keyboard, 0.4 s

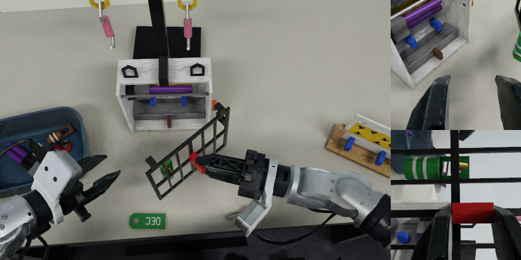R 11 525 178, -97 4 25, -4 -100 3, 24. L -140 532 175, 66 42 63, 67 4 -74, 30. Camera 709, 0 91 41, 100 0 0

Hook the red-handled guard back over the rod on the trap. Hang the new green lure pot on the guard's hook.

R> a20 f38 w11 i1 e16 x24 L> a31 r3 w11 i1 q16 l2
